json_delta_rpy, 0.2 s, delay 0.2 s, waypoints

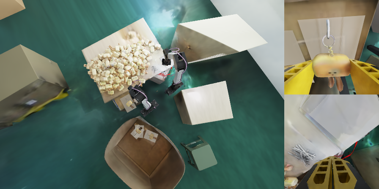R 273 -301 72, -1 1 -100, -73 -69 1, 0. L 212 194 18, -1 0 -100, -19 -98 0, 69. Camera 56 230 1439, 8 -7 -99, -64 -77 0

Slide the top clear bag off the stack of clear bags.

{"right": {"position": {"x": -0.4, "y": 0.8, "z": 0.6}, "rotation": {"roll": 0.2, "pitch": 0.2, "yaw": -0.2}}, "left": {"position": {"x": -21.7, "y": 20.9, "z": 64.0}, "rotation": {"roll": -0.2, "pitch": 0.6, "yaw": 0.5}, "grip": 0.61}}
